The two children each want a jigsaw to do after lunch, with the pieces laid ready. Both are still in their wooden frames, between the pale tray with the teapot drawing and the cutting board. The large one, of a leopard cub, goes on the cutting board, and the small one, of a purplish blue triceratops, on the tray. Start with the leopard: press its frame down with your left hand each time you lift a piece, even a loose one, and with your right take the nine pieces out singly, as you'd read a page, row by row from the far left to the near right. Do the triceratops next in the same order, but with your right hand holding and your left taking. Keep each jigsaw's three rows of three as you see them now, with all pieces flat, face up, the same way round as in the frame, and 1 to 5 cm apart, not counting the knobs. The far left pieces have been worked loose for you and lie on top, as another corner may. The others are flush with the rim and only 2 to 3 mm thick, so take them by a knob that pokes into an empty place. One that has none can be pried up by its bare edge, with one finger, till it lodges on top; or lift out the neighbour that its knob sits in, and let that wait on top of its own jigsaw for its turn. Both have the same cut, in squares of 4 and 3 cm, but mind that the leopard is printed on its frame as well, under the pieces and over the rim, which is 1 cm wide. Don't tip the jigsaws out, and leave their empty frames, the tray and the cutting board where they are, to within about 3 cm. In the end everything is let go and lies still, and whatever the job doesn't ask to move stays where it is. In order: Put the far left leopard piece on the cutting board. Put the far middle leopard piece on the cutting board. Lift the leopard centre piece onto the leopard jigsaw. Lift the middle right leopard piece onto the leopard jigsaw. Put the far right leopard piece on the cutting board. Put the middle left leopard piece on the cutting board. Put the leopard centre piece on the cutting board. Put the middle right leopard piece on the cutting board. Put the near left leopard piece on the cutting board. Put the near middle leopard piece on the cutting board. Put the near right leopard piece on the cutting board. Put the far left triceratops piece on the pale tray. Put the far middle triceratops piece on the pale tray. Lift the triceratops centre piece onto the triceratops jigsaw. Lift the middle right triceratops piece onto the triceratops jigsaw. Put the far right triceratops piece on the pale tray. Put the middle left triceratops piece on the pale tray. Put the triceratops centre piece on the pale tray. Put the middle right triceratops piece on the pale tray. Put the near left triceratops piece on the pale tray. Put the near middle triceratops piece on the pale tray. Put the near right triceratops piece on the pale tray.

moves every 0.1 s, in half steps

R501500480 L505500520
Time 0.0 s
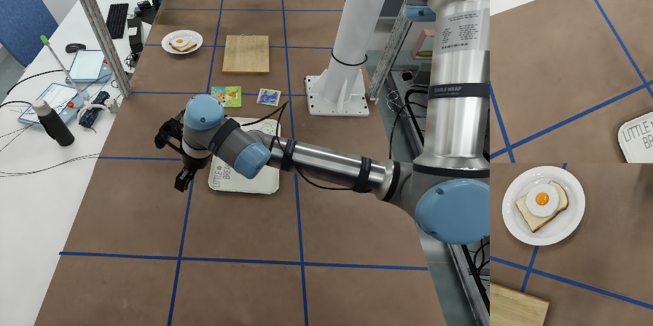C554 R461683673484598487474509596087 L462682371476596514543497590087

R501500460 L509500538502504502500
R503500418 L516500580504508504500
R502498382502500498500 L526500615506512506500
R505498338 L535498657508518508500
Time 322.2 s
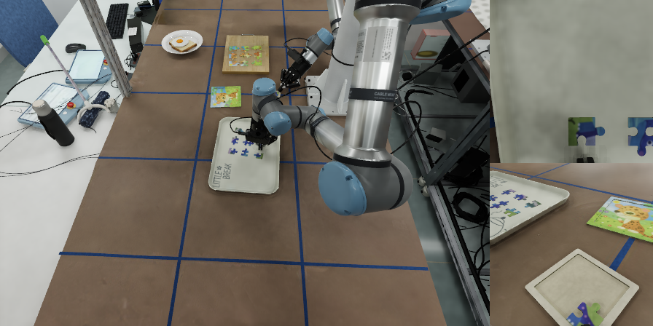C554 R538742533435564459447500585000 L515743446500600500402500521006

L500506496500498500519
L500504496498498500519
L502502498498500500519
L502502498498500500519
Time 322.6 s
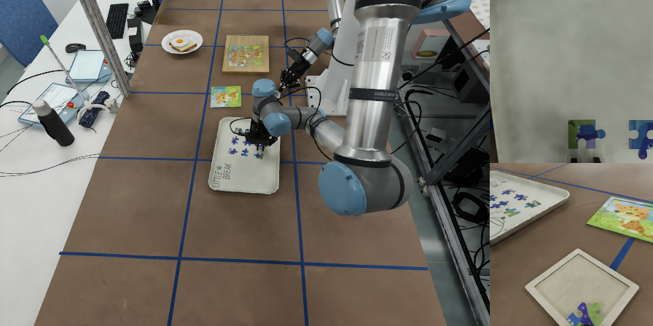C554 R538742533435564459447500585000 L515743445500600500402500521022

L502502500500500500507
hold
hold
hold
hold
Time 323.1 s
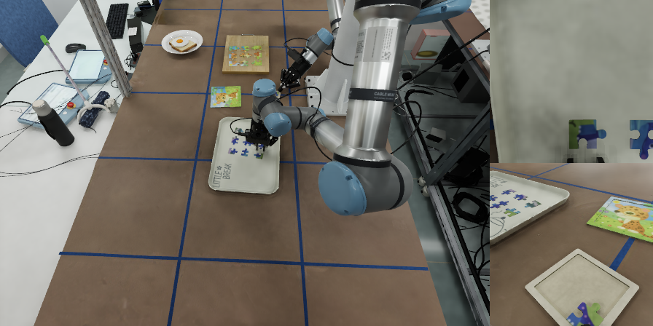C554 R538742533435564459447500585000 L515743446500600500402500521025

hold
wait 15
L500482504500502500500
L500466508500506500500
L505450542500520500500
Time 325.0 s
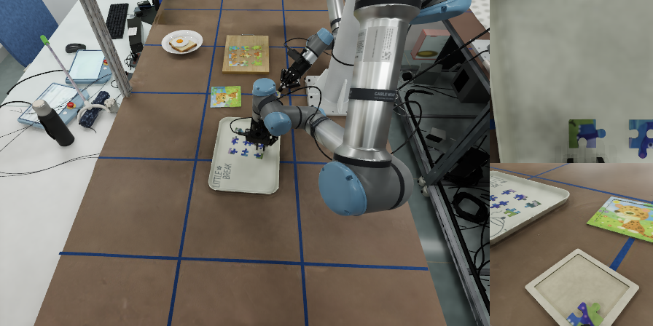C554 R538742533435564459447500585000 L515742446500600500402500522025

L512442574500534500500
L520450623500556500500
L527462663500574500500
L532476693500594500489
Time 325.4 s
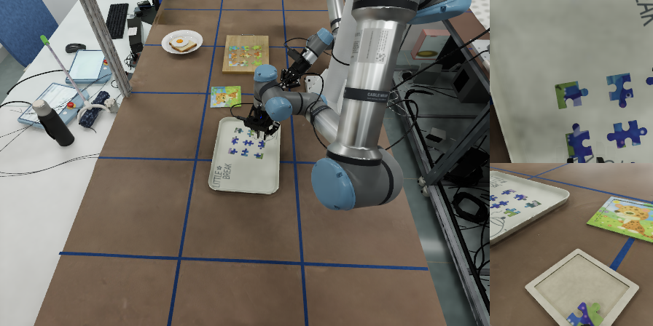C554 R538742533435564459447500585000 L517736458500600500409500541025

L537486713500608500489
L539492721500620500489
L539496725500628500490
L541498727500630500500
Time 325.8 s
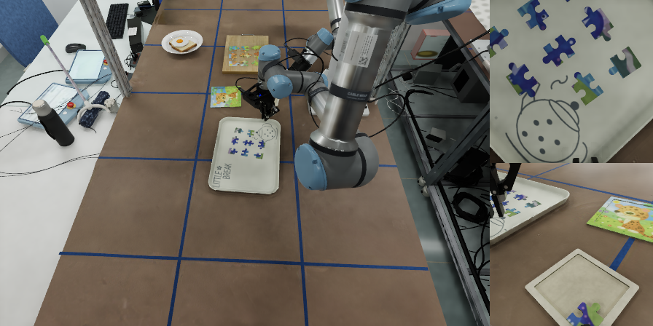C554 R538742533435564459447500585000 L521735484500600500438500578014

L541498729500630500500
L541500727500624500500
L541500727500618498500
L536510707500604498500
